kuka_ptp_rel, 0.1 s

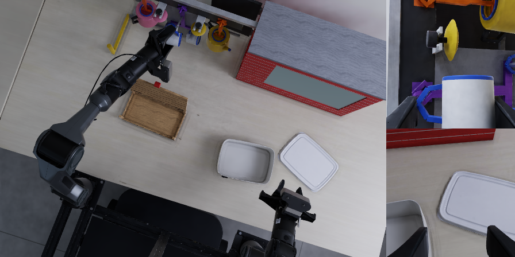R joints -4 43 -20 1 22 -1, 233 -318 178, 77 -5 -64, -8 -100 -1, 48. L joints -9 108 -67 33 -28 56, 532 165 231, 90 -38 -22, -24 -2 -97, 59. Camera 180 -35 1232, 12 4 -99, 34 -94 0

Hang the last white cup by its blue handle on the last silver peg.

R: PTP_REL {A1 0.30, A2 0.05, A3 -0.06, A4 -0.62, A5 0.00, A6 0.78}
R: GRIP(46.8)
L: PTP_REL {A1 0.13, A2 1.24, A3 -0.79, A4 0.26, A5 -0.32, A6 -0.04}
L: GRIP(48.2)
